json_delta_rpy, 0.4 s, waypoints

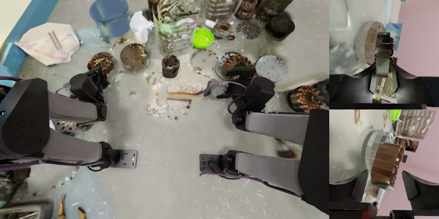R 369 -283 71, 93 8 -37, 36 3 93, 87. L 378 324 74, 86 44 -28, 25 11 96, 33. Camera 52 -2 549, 29 5 -95, 5 -100 -3

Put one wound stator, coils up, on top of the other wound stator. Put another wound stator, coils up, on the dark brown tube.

{"right": {"position": {"x": 0.6, "y": -0.5, "z": 3.0}, "rotation": {"roll": -0.1, "pitch": -0.5, "yaw": -0.6}}, "left": {"position": {"x": 1.9, "y": -0.1, "z": 33.5}, "rotation": {"roll": 1.4, "pitch": -3.6, "yaw": -0.3}, "grip": 0.00}}
